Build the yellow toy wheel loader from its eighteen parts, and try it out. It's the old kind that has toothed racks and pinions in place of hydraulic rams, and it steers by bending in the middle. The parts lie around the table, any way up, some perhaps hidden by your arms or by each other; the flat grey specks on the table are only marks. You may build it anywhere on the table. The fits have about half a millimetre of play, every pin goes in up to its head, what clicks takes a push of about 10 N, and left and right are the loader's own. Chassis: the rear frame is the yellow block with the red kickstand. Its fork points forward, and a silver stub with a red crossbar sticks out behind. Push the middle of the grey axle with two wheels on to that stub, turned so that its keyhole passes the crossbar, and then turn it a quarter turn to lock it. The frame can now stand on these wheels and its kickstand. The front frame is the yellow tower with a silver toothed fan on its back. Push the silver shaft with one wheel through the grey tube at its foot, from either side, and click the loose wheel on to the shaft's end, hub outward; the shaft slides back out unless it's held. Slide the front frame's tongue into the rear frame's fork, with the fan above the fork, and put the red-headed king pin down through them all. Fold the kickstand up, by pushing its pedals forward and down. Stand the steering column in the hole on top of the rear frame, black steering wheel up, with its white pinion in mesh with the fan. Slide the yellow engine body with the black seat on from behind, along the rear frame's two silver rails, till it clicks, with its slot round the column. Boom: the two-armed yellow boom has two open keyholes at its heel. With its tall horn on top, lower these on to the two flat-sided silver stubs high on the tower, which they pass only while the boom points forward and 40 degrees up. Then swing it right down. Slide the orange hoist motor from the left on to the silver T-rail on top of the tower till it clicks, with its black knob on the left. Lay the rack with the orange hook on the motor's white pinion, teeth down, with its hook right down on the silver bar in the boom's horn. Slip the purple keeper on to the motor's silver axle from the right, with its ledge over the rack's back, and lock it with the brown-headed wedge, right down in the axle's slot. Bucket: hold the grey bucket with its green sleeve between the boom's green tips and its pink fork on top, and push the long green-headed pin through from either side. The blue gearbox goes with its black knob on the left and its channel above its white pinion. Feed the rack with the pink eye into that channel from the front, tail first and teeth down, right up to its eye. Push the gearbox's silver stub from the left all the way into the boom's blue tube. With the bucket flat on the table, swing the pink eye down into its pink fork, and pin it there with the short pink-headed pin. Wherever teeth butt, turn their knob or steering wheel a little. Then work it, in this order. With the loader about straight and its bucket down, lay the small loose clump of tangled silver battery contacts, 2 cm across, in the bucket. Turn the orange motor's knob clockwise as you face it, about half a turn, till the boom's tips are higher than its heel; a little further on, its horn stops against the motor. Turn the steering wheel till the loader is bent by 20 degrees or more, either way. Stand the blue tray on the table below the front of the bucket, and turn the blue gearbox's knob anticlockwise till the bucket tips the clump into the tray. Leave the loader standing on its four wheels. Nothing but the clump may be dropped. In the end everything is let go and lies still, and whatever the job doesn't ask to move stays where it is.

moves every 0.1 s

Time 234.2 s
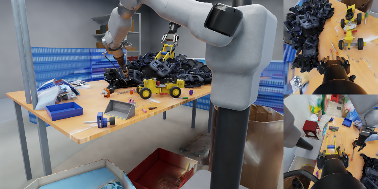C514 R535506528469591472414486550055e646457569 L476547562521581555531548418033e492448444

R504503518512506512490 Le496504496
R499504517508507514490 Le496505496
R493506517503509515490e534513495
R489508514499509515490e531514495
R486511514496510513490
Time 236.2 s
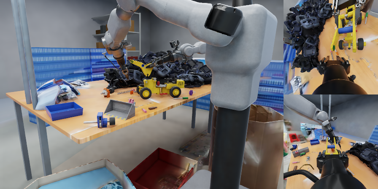C514 R502527546407534484481496598055e660485569 L476547563521581555531548418034e490450442

R499509500496501501490
R499507501e500509500
R499509500e499509500
R499509500499501500490
R499508500
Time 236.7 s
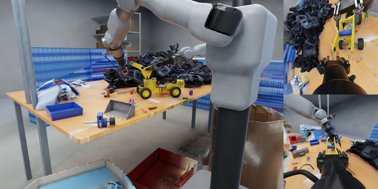C514 R501531546407532484483498598055e660488569 L476547563521581555531548418033e490450442

R500508499498500500490
R500505500
R500503500 Le497504497
Le497504497
hold
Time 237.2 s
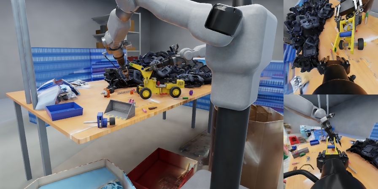C514 R501532546407532484483500599055e659488569 L476547563521581555531548418033e489451441

hold
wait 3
R499502498501499500490
R497503497501497499490
R497503498
R498500502
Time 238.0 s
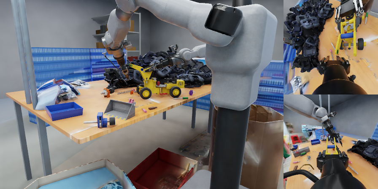C514 R500533545407533481480499598055e658488570 L476547563521581555531548418034e489451441

hold
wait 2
R500498502
R500497503
R500498503
R500498502
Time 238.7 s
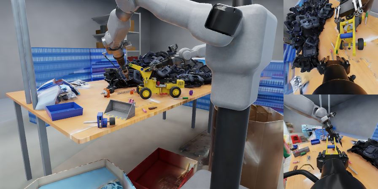C514 R500533546408533481480499598055e658488570 L476547563521581555531548418034e489451441

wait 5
R500503500
R500506500
R500507500
R500508500
R500509499
R500510499
